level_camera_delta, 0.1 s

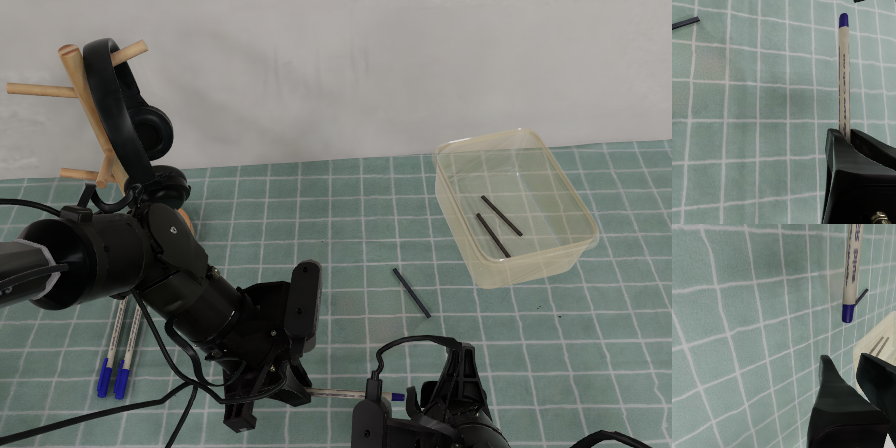R 79 532 177, -2 82 58, 8 -57 81, 21. L -57 538 197, 48 85 -20, -6 -19 -98, 8. Camera 641, -3 80 60, 100 4 0

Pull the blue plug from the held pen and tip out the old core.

R494502501501500499500 L502499495498501499492
